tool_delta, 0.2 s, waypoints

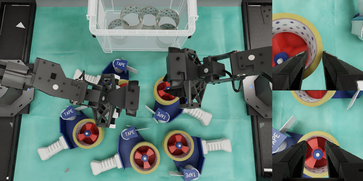R 84 539 118, -59 81 -2, -3 0 100, 21. L -55 611 69, 38 92 -4, -7 -1 -100, 20. Camera 687, -1 98 19, 100 1 0

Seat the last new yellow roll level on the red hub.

R500500500500500500499 L507498473500496499501
